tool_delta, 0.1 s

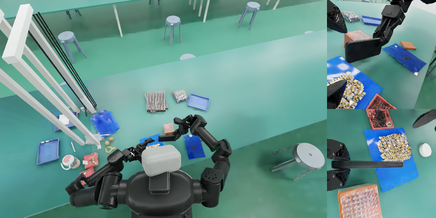R 88 1294 543, -53 82 -21, -9 19 98, 15. L -74 1233 448, 69 56 46, -22 77 -60, 92. Camera 1375, 0 84 54, 100 0 0

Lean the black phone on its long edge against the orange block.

R476506488497495490485 L500500500500500500501
